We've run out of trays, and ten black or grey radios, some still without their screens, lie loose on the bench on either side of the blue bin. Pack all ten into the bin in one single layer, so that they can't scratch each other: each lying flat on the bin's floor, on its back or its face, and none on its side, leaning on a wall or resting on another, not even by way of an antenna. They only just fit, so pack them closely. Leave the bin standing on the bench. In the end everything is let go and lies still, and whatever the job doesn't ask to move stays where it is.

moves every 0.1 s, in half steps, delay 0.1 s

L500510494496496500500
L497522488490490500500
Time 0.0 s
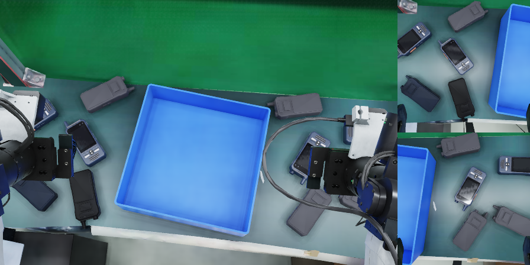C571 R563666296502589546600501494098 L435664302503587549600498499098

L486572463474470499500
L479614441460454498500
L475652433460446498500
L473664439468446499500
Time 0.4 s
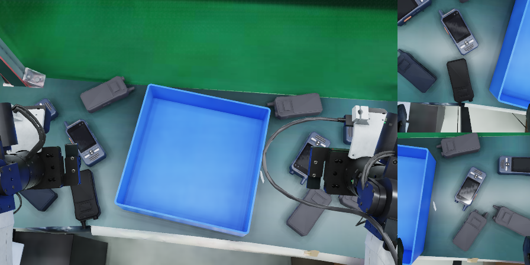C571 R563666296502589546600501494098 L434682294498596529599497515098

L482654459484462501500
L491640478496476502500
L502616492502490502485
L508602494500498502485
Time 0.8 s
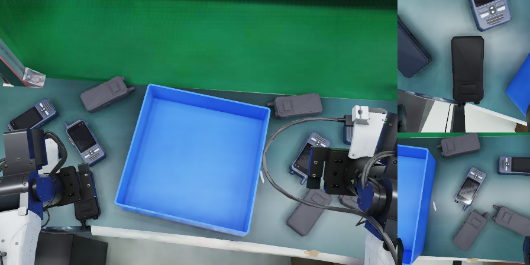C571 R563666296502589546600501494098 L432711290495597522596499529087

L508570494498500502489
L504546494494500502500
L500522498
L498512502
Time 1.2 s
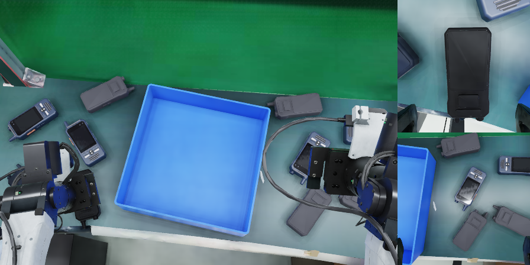C571 R563666296502589546600501494098 L434719289495598519596499528080

L498504502
L498502502
hold
hold
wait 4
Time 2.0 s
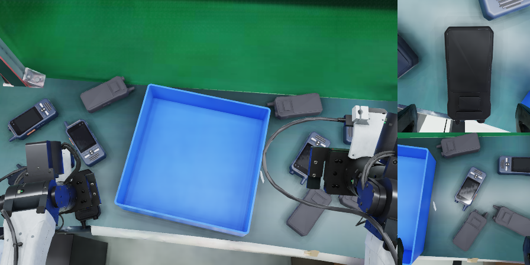C571 R563666296502589546600501494098 L433719289494598519596500529080

hold
hold
L500510506
L502518510
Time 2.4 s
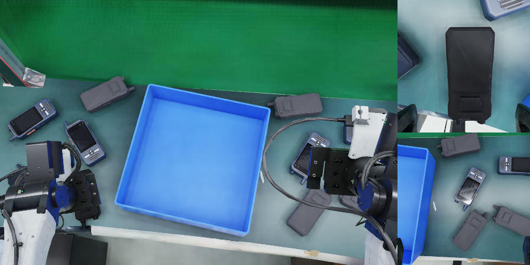C571 R563666296502589546600501494098 L433720290494598520596500529080

L503548514
L505570516498502498500
L504568506
L504552496
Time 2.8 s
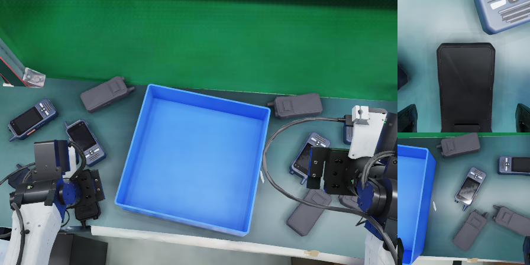C571 R563666296502589546600501494098 L433729293494598521596500529080

L504528498
L504518498
L502512500
L502510500
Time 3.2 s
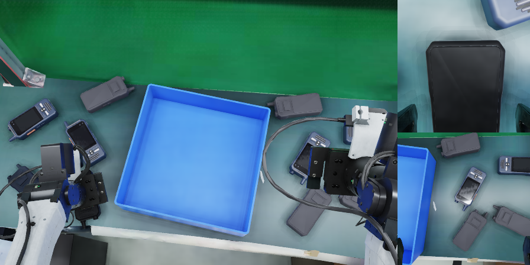C571 R563666296502589546600501494098 L434733293494598520596500528080

L502508500
L502504498
hold
hold
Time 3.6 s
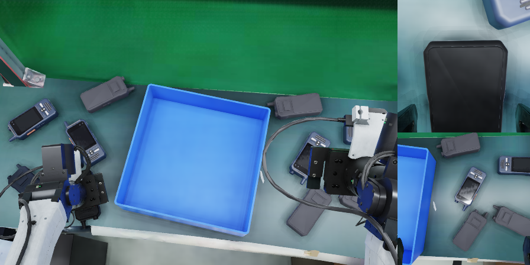C571 R563666296502589546600501494098 L434734293494598520596500528080

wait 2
R502510508496506500500 L502502500500500498460
R505522516494512500500 L502502500500500498460
R516574549480538503500 L502502500500500500479
R526618577468562505500 L500502500500500500485
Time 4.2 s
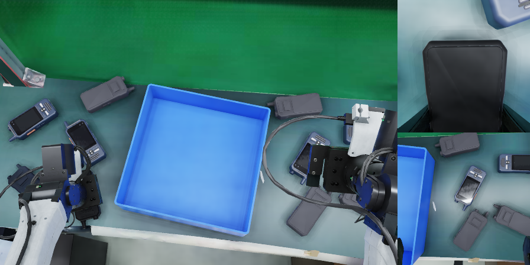C571 R563669299503590544599502489098 L434734293494598520596500528053

R532666589460578510500 L500490500500500500485
R536688584461586512500 L500478498500500500485
R526674551474568507500 L500424500
R515656525486546503500 L500370504
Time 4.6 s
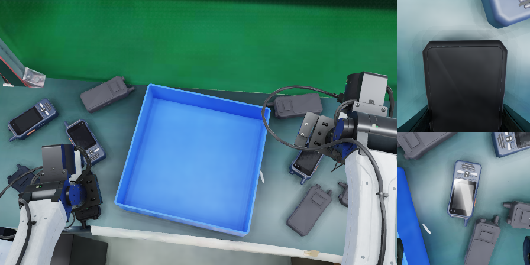C571 R568701314509598520589501454098 L434733289495599514596501528053

R504620504494526500483 L504326534514502501490
R500598498498514498483 L507308558524504503490
R498562496498506498490 L540354576520514501490
R498534496 L570402591516522501490
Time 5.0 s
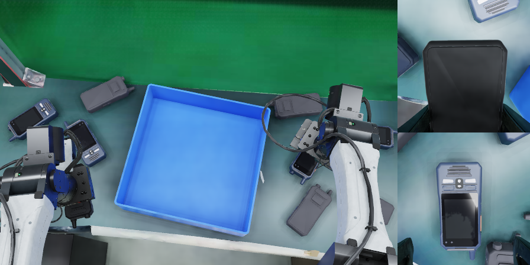C571 R569719314510598517584501445081 L437707294495598517597500525053

R498512502 L601452609508530500490
R498506504 L615474617504532500490
R498506502 L624482622504532500490
R498504504 L626480626508534500490
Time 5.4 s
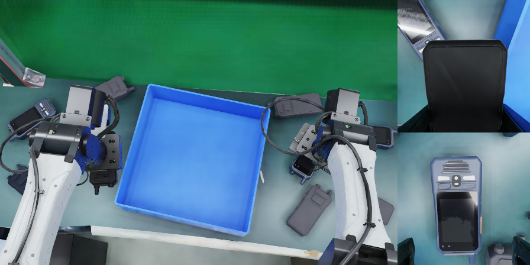C571 R569720313510598517584501445080 L460704315500598518600500501053

R498504504 L622504621508534498490
R498504504 L619528613506534496490
R498504504 L594556586504528494490
R498504504 L573570563506524492490
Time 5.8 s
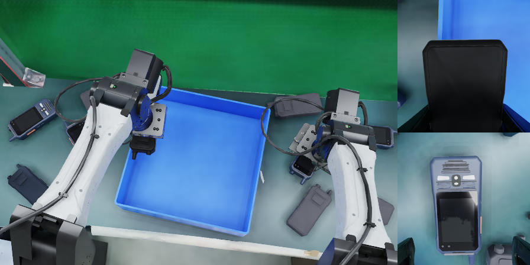C571 R569720314510598517584501445080 L477714331504598518599499485053

L540548534506514494490
L517530515504510496490
L500516504502506502490
L492508506502504506490
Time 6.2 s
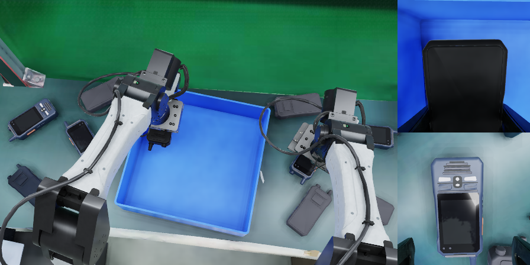C571 R569720314511598517584500445080 L480720334506598519598498482053

L494500506502502504490
L496498506
L496498506
L496498506
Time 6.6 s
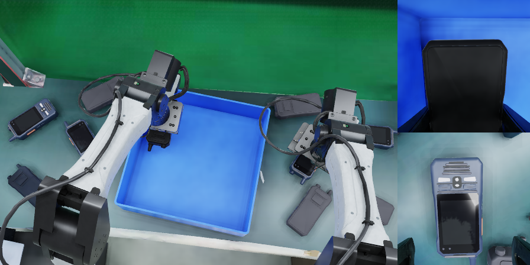C571 R569720314511598517584500445080 L480720334505598519598499481053

L496498506
L496498506
L496498506
L498498506
L500498506
L500496504
L500496506
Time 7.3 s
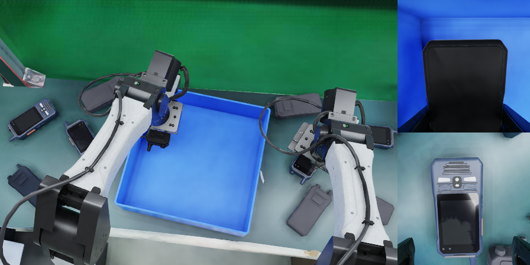C571 R569720314511598517584500445080 L480721334504598519598499481053

L500494506
L500494504
R500508504 L502498504
R500516508 L502502502
R503544516 L502518500
R503566522 L502536496
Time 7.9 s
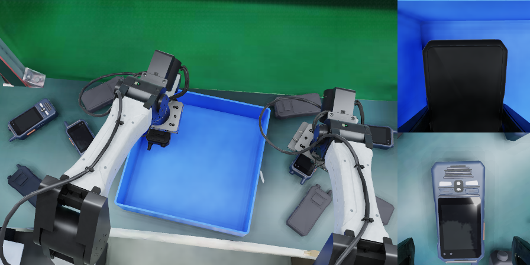C571 R569723316511598518584500445080 L480722335505598521598499481053

R501564512 L498540506500500500490
R498548500 L497540518502498500490
R498524498 L495526532
R500512500 L496512538502496500490
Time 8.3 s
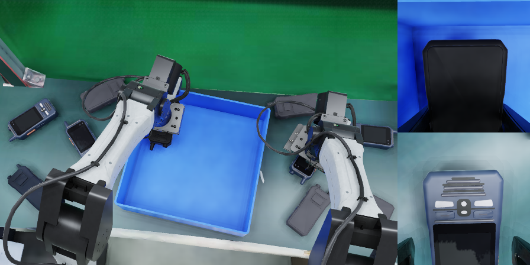C571 R569733318511598517584500445080 L481729337505598521598499480053

R500510498 L496502534
R500508500 L497490528506498498490
R500506500 L503490512504500500490
L508498502502502500490
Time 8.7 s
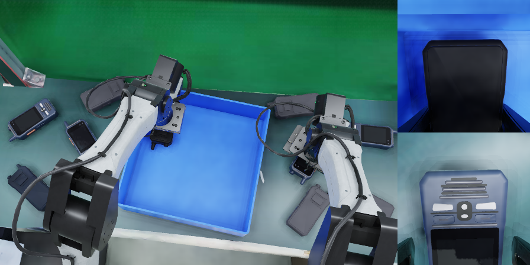C571 R569734318511598517584500445080 L481732338504598519598500481053

L508498502
L504498504
hold
hold
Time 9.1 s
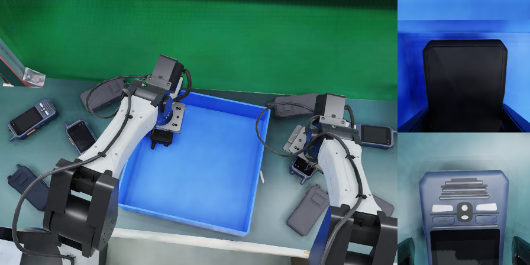C571 R569734317511598516584500445080 L481732339504598520598500481053

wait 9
R500500500500498500460 L502502502
R500500500500498500460 L502508502
R500500500500498500480 L502512500
R498500500500498502484 L500516496
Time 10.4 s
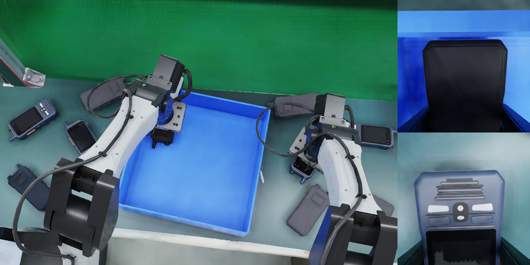C571 R570734317512598516583499445054 L481732340505598521598500480053

R496488500500498502484 L498514492498500500506
R496476500500498502484 L496514492
R494422502 L496510492496500500514
R490368506502496502490 L496508492496500500510
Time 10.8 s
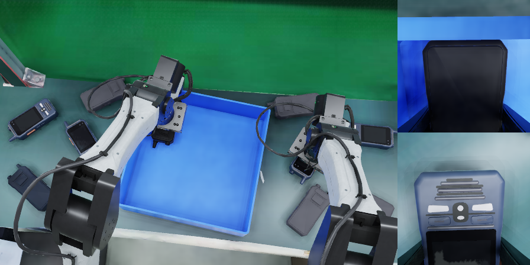C571 R569732314511599508584496445054 L482733340505597522598499480061

R457324532514488499490 L496474492
R428300553526480499490 L492440492
R378336556526470501490 L492386498
R350384549522466501490 L492344508506496498500
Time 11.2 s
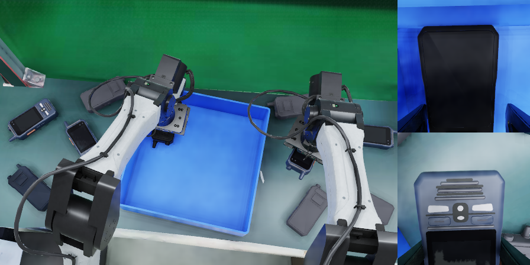C571 R554709320509599513591497458054 L482725337503599515598500479064

R337448536514464501490 L460356502512480497504
R341488533510466502490 L428384491514464495500
R385540525504476502490 L364418466512436497514
R419570526506484502490 L320440450510416498512
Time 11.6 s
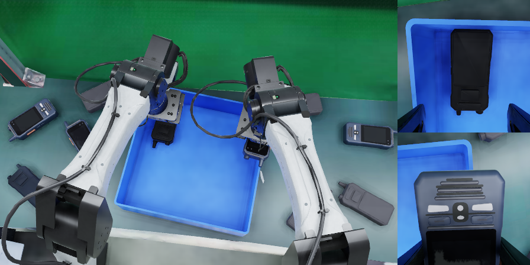C571 R528711324504598519597500477054 L469709335501598521600500497076

R464566512504494500490 L295476435508404498506
R490562496 L295502435510400498500
R502532498 L327538432504412498500
R504510500 L359562434500424498500
